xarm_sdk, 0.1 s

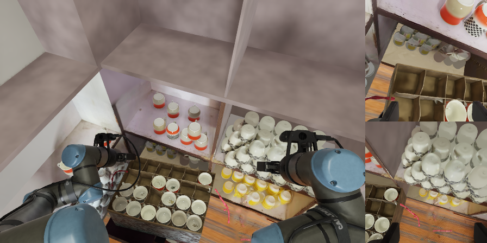R 477 -201 364, 47 8 -88, 21 -98 2, 88. L 489 370 100, 54 -20 -82, 16 -93 33, 87. Camera 80 -20 1002, 59 19 -78, 30 -95 0
right.set_servo_cartesian([476.7, -200.7, 363.9, 178.6, -28.5, 12.7])
right.set_gripper_position(850)
left.set_servo_cartesian([488.6, 370.0, 100.4, 158.1, -27.9, 20.5])
left.set_gripper_position(845)

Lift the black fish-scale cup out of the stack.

right.set_servo_cartesian([500.7, -111.6, 330.5, 177.0, -28.4, 18.8])
left.set_servo_cartesian([488.6, 370.0, 100.5, 158.1, -27.8, 20.4])
left.set_gripper_position(849)
